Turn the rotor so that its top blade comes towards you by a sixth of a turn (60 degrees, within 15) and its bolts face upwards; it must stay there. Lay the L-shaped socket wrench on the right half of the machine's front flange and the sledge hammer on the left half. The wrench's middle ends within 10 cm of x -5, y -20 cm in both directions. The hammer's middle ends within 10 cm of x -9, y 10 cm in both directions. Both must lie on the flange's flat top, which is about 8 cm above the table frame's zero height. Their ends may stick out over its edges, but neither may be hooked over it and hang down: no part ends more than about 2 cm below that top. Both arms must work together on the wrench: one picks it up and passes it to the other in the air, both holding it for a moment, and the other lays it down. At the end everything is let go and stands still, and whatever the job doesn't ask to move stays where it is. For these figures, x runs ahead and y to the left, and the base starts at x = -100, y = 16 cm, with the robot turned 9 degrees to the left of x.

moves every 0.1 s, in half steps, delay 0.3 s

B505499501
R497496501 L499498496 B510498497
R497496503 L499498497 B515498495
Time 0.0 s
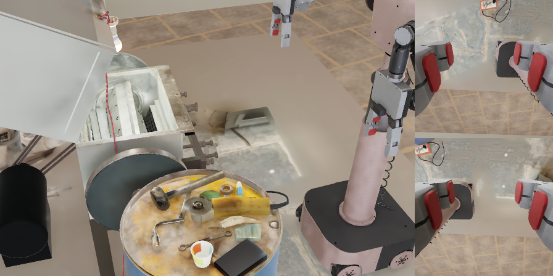C537 R581780811498600498473502596105e598727840 L648778610503600499471501596105e675724597 E500539

B518497494
B518496494
B518496494
B518496493
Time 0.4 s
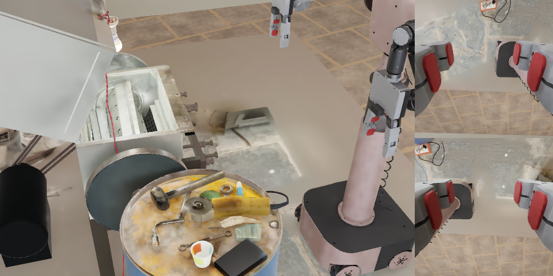C537 R580780811498600498472502596106e597728840 L645778610503600500471501596106e672724597 E500539

B518496493
B518496493
B518496493
B518496493
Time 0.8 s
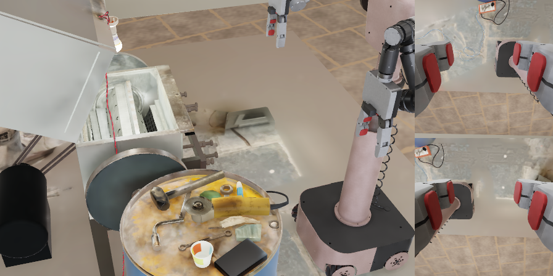C537 R576780811498600498474502596106e594727840 L640778610503600500472501596106e667724597 E500539

B518496493
B518496493
B518495493
B518495493
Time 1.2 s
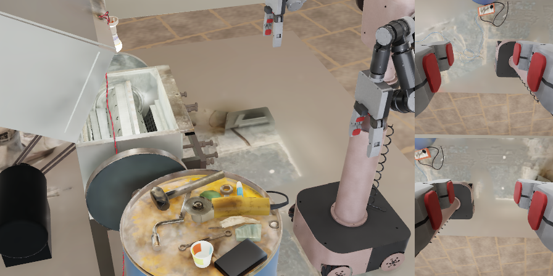C537 R572780813498600498475502597106e590727841 L632778610503600499474501596106e659724596 E500539

B518496493
B519496493
B519496493
B519496494
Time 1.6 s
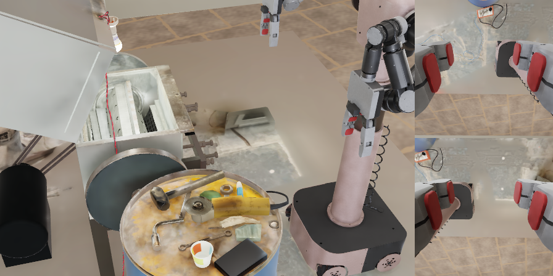C537 R568780814498600498476502597106e586727842 L626778610503600499475501597106e652724596 E500539

B518496494
B518496493
B518496493
B518496493
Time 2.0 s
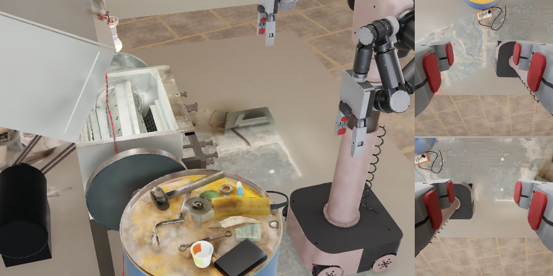C537 R564780815498600498478502597106e582727842 L619778610503600499476501597106e645724596 E500539

B518496493
B518496493
B518496493
B518496493
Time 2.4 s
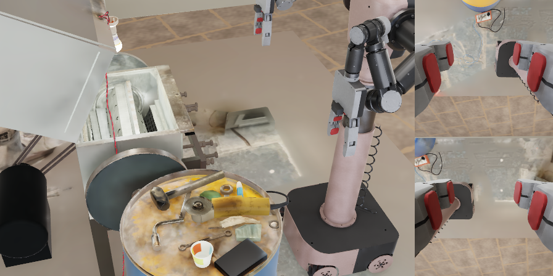C537 R560780816498600498479502598106e579727843 L613778611503600499478501597106e639724596 E500539

B519496493
B519496493
B519495493
B518495493
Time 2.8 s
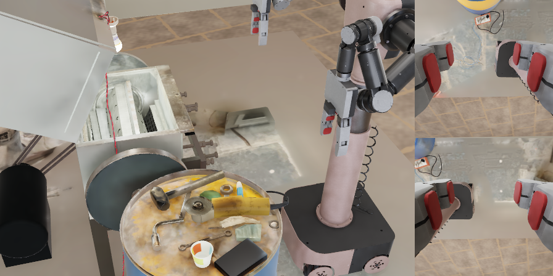C537 R556780817498600498480502598106e576727844 L606778611503600499479501598106e632724596 E500539

B518496493
B518496493
B518496493
B518496494
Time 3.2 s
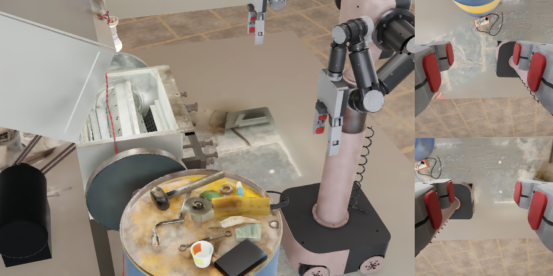C537 R552780818498600498481502598106e572727845 L600778612502600499480501598106e626724597 E500539

B518496493
B518496493
B518496494
B519496493
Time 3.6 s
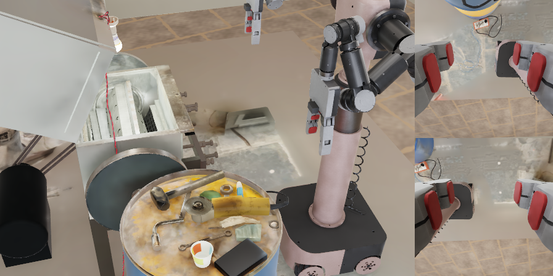C537 R549780819498600498483502598106e569727846 L594778612502600499481501598106e619724597 E500539

B519496493
B519496493
B518496493
B518496493
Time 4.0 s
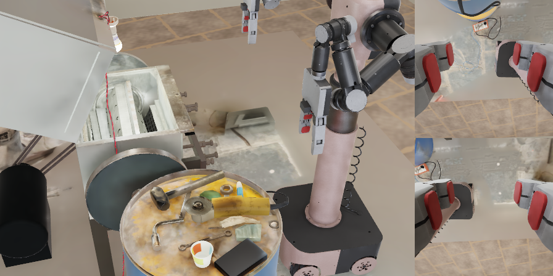C537 R545780821498600498484502599106e565727847 L587778613502600499483501598106e613724597 E500539

B518496493
B518496494
B518496493
B518496493
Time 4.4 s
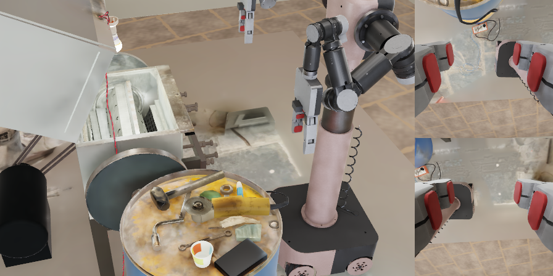C537 R541780822498600498485502599106e561727848 L580778614502600499484501599106e605724598 E500539

B518496493
B519496493
B519496493
B519496493
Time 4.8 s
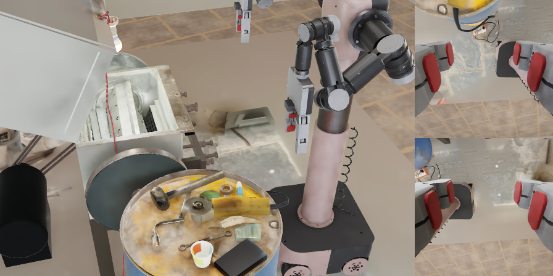C537 R537780823498600498487502599106e558727849 L573778615502600499485501599106e598724598 E500539

B518496493
B518496493
B518496493
B518496494
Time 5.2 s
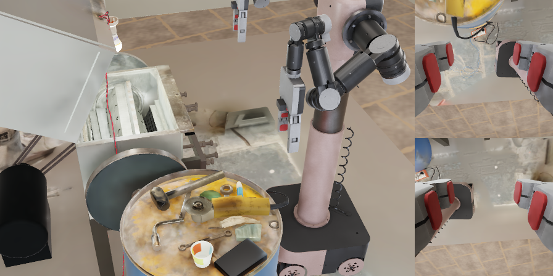C537 R533780825498600498488502599106e555727850 L567778616502600499487501599106e591724599 E500539

B518496493
B518496493
B518496493
B519496493
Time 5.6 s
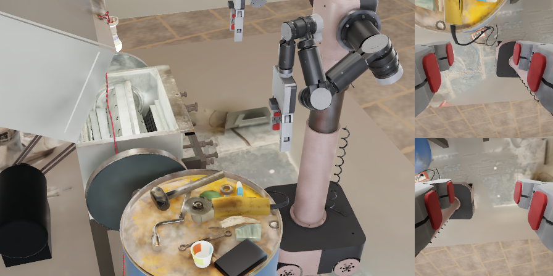C537 R530780826498600498489502599106e552727852 L561778617502600499488501599106e585724600 E500539

B519496493
B519496493
B518496494
B518496493
